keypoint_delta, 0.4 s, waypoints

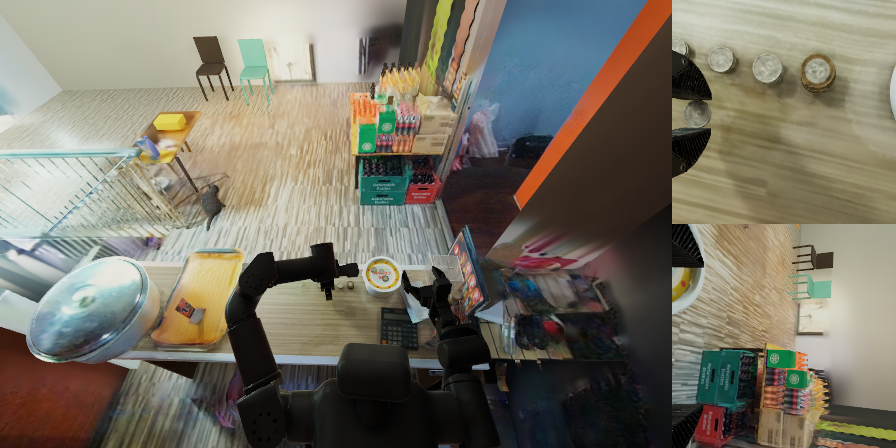R 288 930 517, -13 25 96, 99 -1 14, 105. L -64 1107 495, 1 100 0, 16 0 -99, 24. Camera 1149, -2 78 62, 100 3 0

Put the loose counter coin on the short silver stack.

L504513549499501504499501495
